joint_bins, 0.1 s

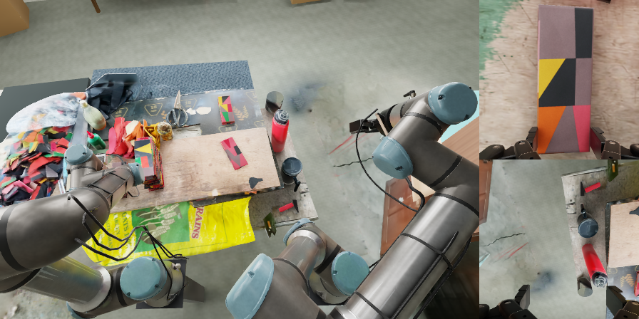R joints 44 -127 111 -94 -71 -41, 371 -366 424, 46 0 -89, 1 100 1, 87. L joints 105 -83 133 -140 -90 186, 354 539 34, 0 0 -100, 16 -99 0, 63. Camera -83 24 1046, 50 -1 -86, -2 -100 0

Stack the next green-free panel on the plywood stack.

128 128 128 128 128 128 255 128 128 128 128 128 128 104
